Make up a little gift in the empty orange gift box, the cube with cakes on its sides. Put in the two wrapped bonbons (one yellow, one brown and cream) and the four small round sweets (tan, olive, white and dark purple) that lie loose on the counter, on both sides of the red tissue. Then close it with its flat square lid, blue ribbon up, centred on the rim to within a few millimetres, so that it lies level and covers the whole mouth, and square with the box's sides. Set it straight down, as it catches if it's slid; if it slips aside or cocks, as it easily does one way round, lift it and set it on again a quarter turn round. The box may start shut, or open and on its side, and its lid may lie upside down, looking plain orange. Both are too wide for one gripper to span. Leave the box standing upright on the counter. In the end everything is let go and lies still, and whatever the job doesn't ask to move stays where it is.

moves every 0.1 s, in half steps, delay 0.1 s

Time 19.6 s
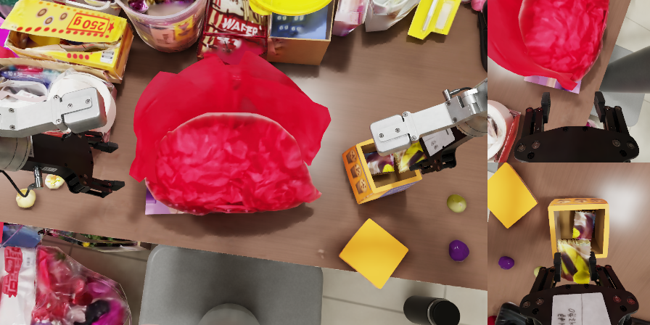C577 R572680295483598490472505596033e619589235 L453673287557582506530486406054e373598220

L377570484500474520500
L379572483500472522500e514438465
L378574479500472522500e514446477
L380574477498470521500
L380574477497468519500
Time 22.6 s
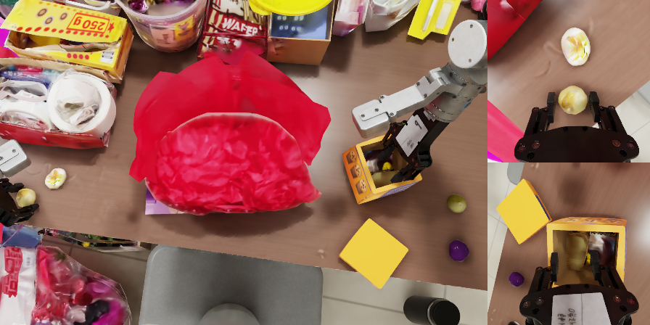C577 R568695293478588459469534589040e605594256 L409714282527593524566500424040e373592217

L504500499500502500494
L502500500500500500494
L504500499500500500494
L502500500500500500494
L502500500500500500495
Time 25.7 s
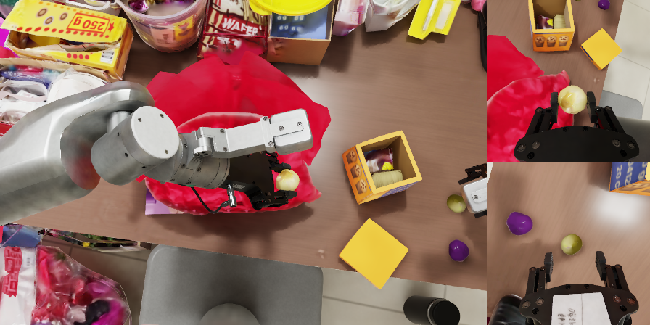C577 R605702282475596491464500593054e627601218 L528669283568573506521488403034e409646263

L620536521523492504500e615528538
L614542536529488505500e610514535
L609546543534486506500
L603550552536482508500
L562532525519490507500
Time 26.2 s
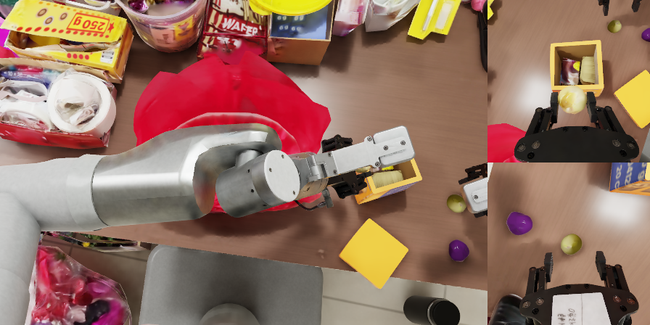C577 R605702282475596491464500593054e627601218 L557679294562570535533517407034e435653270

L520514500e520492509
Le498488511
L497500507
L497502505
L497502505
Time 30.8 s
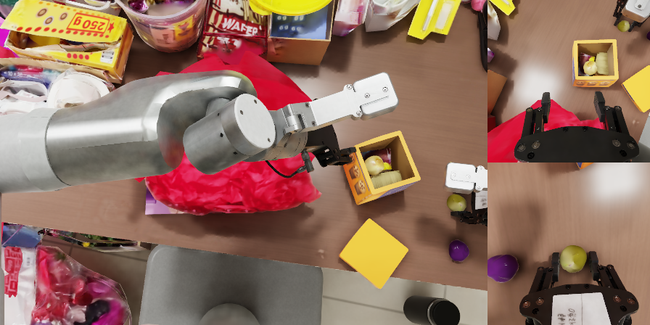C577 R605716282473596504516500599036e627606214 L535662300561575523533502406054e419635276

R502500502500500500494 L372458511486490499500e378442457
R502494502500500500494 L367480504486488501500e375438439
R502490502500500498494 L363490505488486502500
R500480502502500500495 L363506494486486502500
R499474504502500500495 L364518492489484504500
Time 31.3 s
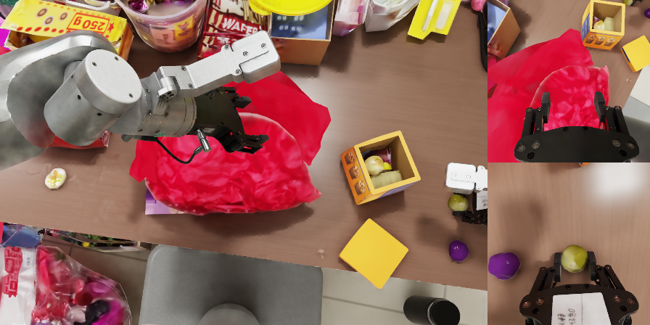C577 R605715281473596504515501599032e627606213 L502657300560578518542488410054e392622261

R501480506502500500507 L366532490489484506500e417442387
R499490506 L368538487489484506500e430436385
R500496502 L367548485490482510500
R498496502 L370554481492482510500
R499496504 L376562478492482512500
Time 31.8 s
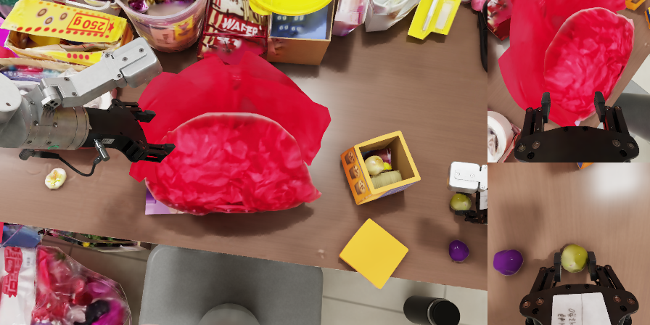C577 R606713281473596504516500599032e627605211 L469667297553582520555484418054e375609234

R499496504 L376568478492480514500
L384574476495482515500
L384578476495482517500
L386582478495482517500
L389586480497482519500
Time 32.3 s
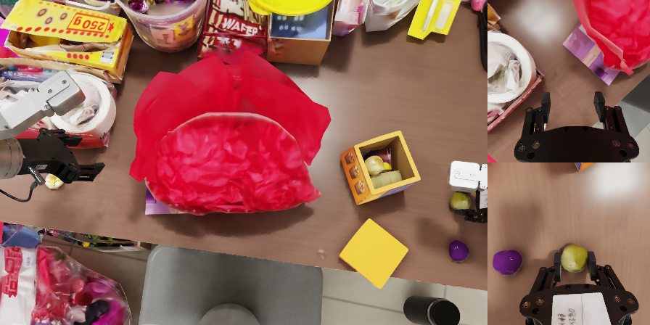C577 R605712282473596504515500599032e627605211 L440685293538589525569491429054e373597217

L391590479498482521500
L392590477498482521500
L436556483498490513500e501486506
L479520487e501490506
hold
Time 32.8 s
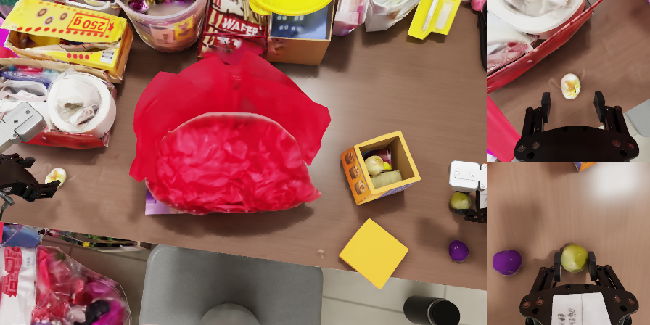C577 R605712282473596504515500599032e627605211 L420701290523593528577500437054e373594215

hold
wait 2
R485454505498502498500 L503524504
R469406510 L503550504
R440390529498504498500 L504558499
R423398532493508495500 L506552501
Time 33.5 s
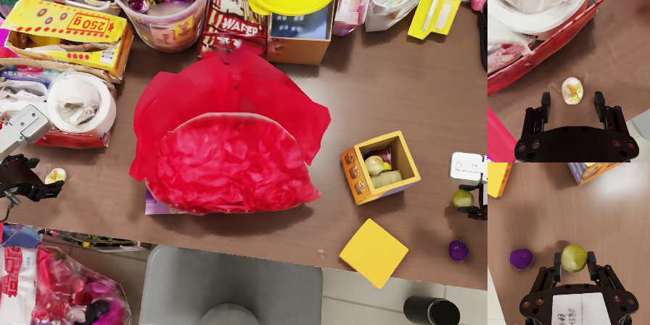C577 R600698283475597501519504598032e627604211 L421708291523593529577500437054e373596218

R402414532491510496500 L504540501500500500496
R396426533491516497500 L502530498
R386460533493512495500 L497520496498500500494
R378488534495506493500 L500514498498500500494
R424502516 L500510498500500500494
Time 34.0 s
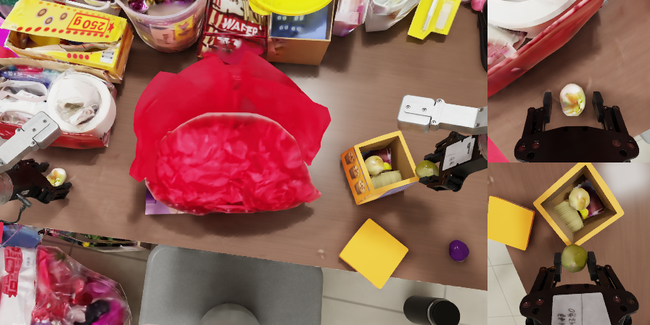C577 R573684291480598497533510594032e625600222 L421714291523593529578500437048e373601221

R476504502e495506519 L500506498500500500494
Re502510498 L500504498498500500494
L500504498498500500494
L498502498500500500494
L498502500500500502494
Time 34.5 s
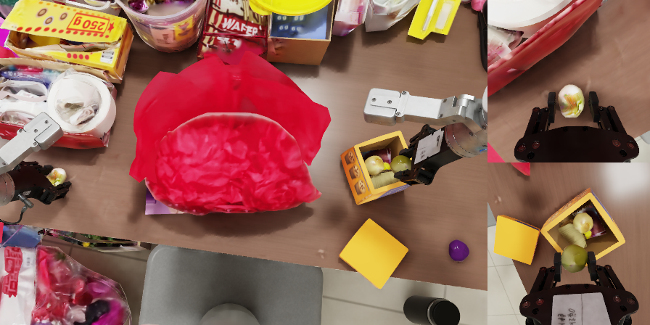C577 R570684292480598496531510595032e624600229 L422714291524593529578500437038e373601222

L498502498500500502494
L500502498500500500494
L498502498500500500494
L498502498500500500494
L498502498500500500494
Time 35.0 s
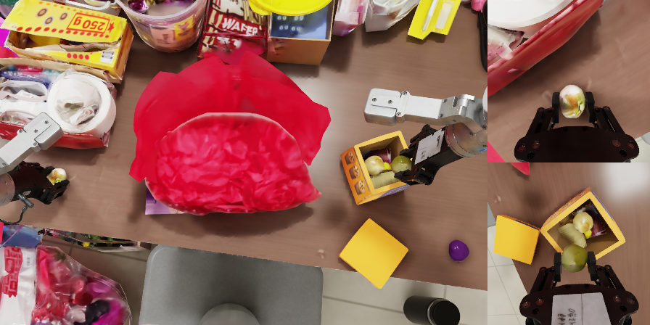C577 R570684292480598496531511594032e623600229 L422715291523593529578500437031e373601222

L498502498500500500495
R479510494483516507500 L498476498498500500495
R459522485464532515500 L498450500498500500507
R470540491474522511500 L531408504503504491500
R487552498489508504500 L559386499501508482500
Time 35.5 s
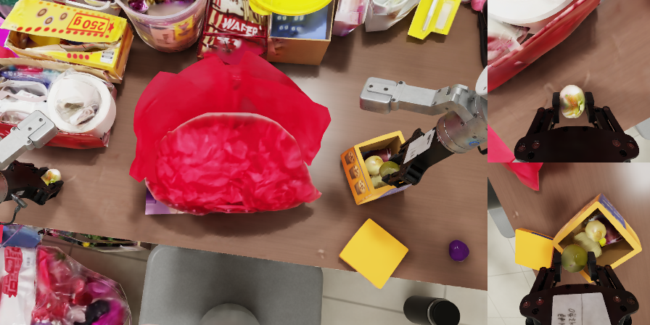C577 R565688290472595484543527586032e622602234 L423706290525593526577497436030e373597219

R493540497 L581384498500512476500
R495526497 L591392498499514472500
R498510498500500500514 L601398496497516472500
R498502500500500500507 L603404496495514474500
L615412495493514475500
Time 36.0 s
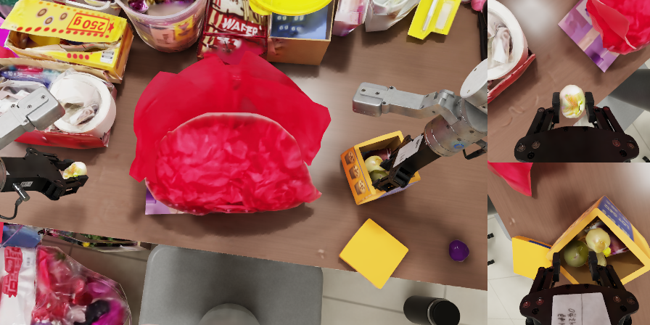C577 R564694289471594482544529585041e621604236 L445680287549586518567476430030e374595216

Re499486504 L621420494492516477500
R505462495500502500515e506472487 L628432497490514479500
R515426491502504498515 L632440498491514481500
R549444469511520494510 L638454497491512485500
R583478440516536489500 L638466499492510487500
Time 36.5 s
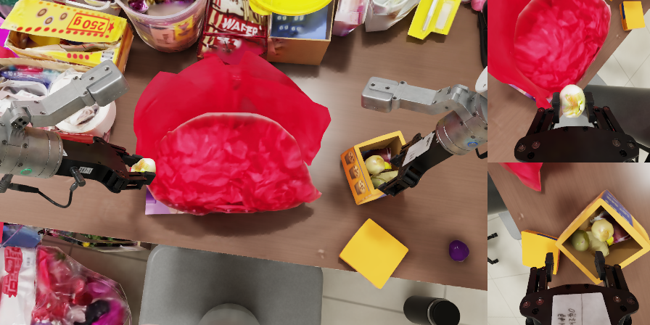C577 R569685287473595487550526582054e623602226 L477665286563578503555458428030e376610233

R596506422514542489500 L642480497492508489500
R592518422516542489500 L642490499492504491500e574582619
R588538425516542489500 L642500497492502491500e587570610
R582552426515542491500 L642506499492500491500
R576564423513542492500 L640516497495498495500
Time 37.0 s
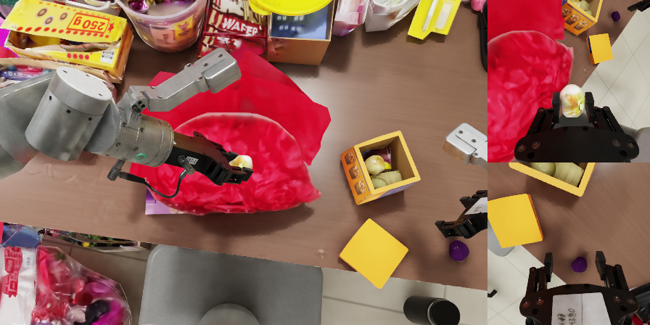C577 R593690271484598509578507562054e626606193 L508664286568574497552450430030e391627259

R574568426513542492500 L638522499497496496500
R536542453506524497500e478488445 L636528498499494496500
R502516479498508502500e497478492 L634532500501490496500
R493502497 L634536498501488496500
R492502499 L632538498502486498500
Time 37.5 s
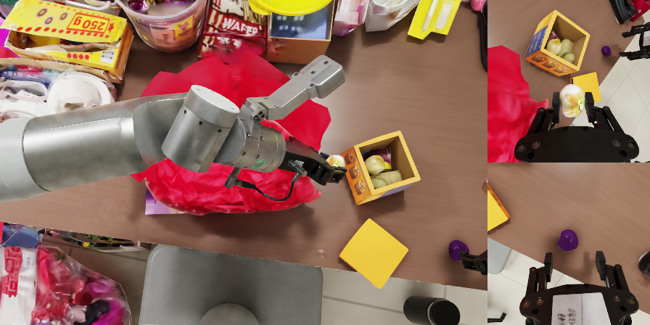C577 R605700260492598518590499543054e621607175 L542672288570572503556449435030e419639274

R492502503 L632540498504486497500
R494502501 L632540498504486497500e626544487
R496500501 L576524494500492498500e577532486
Re500490502 L526506489
Re500490502 L503498504
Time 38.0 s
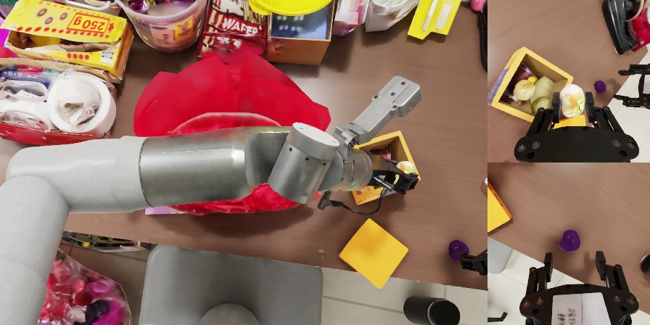C577 R605700260491598518590500543054e621606175 L568681289570570512562449440030e444648275

L502496502
L502494502
L502494502
L502496500
hold
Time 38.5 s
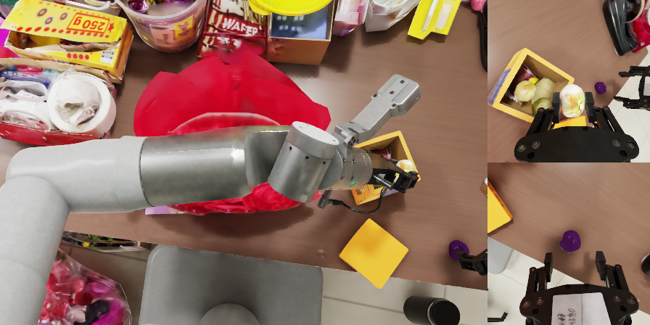C577 R605700260491598518590500543054e621605176 L568680289570570513562449440030e444648275

hold
R498526498 L510512510
R495554497 L520526523
R495560493 L516542520
R497552496 L508548511
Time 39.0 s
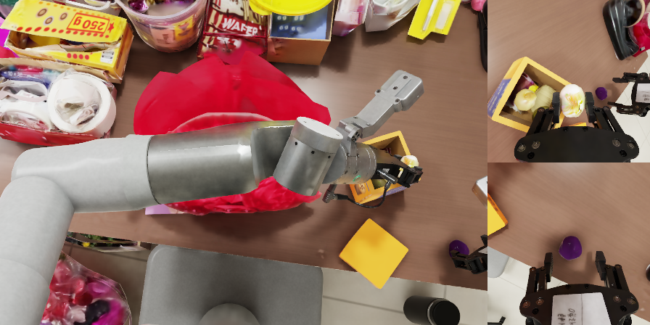C577 R604708260492598519590499543054e623606179 L572684292571569513561449440030e446649275

R500538498500500500496 L500550502
R499528496 L498552498
R499520494498500500494 L498540498
R501514496498500500494 L496530499
R502508498498500500494 L498514500500500502514
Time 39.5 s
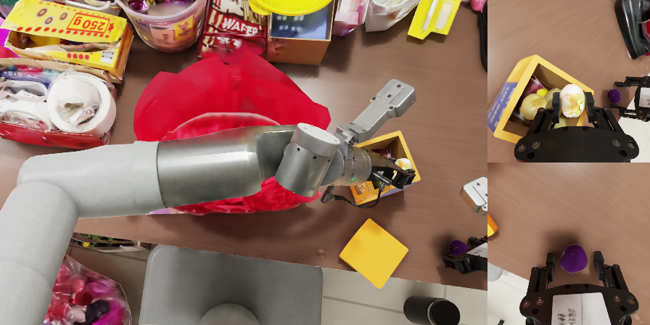C577 R604714260491598519590500544047e624606183 L572693293571569513561449440030e446650273

R502504498498500500494 L498508498500500502508
R500502498500500500494 L498504500
R502502498500500500494 L498504500
R501502496500500500494 L498504498
R501500496500500500494 L498504498
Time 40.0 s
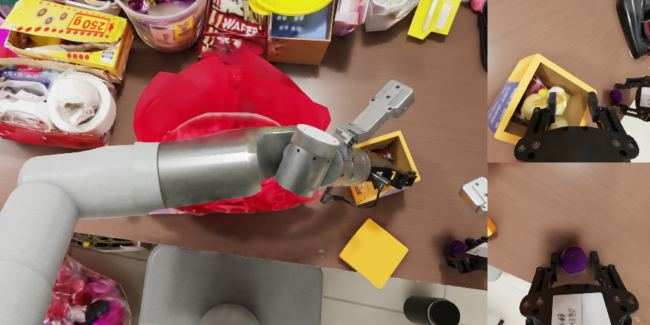C577 R604715260491598519590500544038e624606184 L572694293570570513561449440039e446651273

R500500498500500500494
R498500500500500500494e501494506
R500500500500500500495
R500500498500500500495
R500500500500500500507
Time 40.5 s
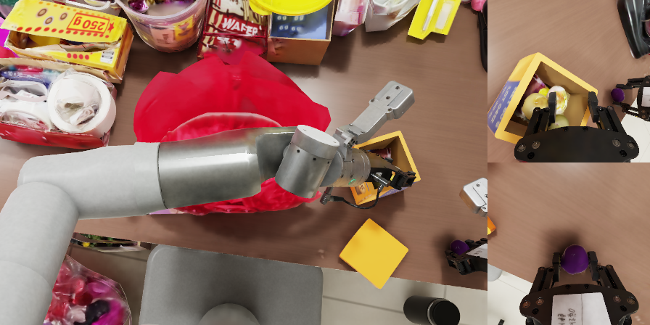C577 R604715260491598519590500544036e624605183 L572694292570570513562449440039e446650273

hold
R500476500 L500468500
R500452500 L500434500
R491430542507500495500 L477424494512512500500
R484420582512498488500 L449434487525522502500
